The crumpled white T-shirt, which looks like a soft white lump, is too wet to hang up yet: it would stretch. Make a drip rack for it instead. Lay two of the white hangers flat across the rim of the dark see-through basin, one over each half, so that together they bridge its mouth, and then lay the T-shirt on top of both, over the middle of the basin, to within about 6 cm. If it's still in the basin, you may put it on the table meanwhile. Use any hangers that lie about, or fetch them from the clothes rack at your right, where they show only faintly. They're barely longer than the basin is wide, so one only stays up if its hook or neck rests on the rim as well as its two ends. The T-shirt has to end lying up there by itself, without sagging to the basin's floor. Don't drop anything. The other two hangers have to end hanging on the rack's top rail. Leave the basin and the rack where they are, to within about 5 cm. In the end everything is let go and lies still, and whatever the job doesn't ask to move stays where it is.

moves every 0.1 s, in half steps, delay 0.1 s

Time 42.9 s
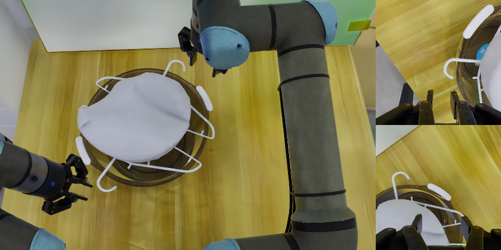C568 R512689364500600500584500445060 L440709291534594502541483590028

R501506502
R500506500
R500506500
R498504501
R500502503
R500502500
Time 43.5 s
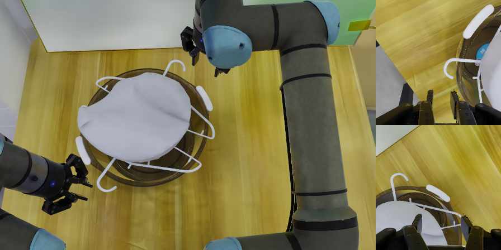C568 R512690364500600500584500445060 L440709291534594502541483590028

R500502500
hold
R500496500
hold
hold
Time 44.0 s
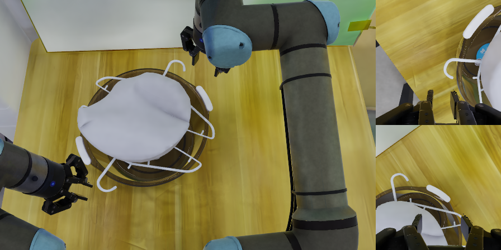C568 R512690364500600499584500445060 L440709291534594502541483590028

hold
hold
hold
hold
hold
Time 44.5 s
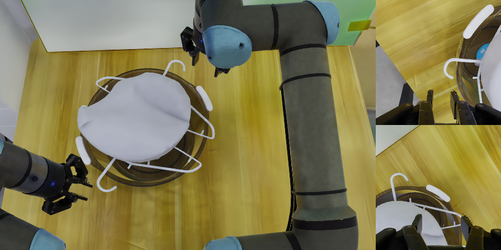C568 R512690364500600499584500445060 L440709291534594502541483590028

hold
hold
hold
hold
hold
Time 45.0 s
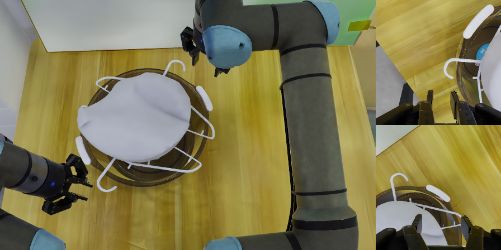C568 R512690364500600500584500445060 L440709291534594502541483590028

hold
hold
hold
hold
hold
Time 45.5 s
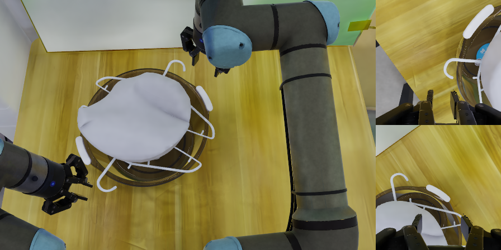C568 R512690364500600500584500445060 L440709291534594502541483590028

done
